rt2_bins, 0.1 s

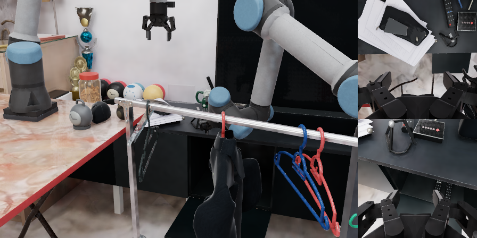R 324 -37 614, 68 16 -72, 23 -97 0, 57. L 466 252 964, 0 1 -100, -9 -100 -1, 85. Camera -1286 -336 1213, 91 26 -32, 27 -96 0

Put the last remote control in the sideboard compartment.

0 130 132 147 128 129 127 85 128 128 128 128 128 128 0
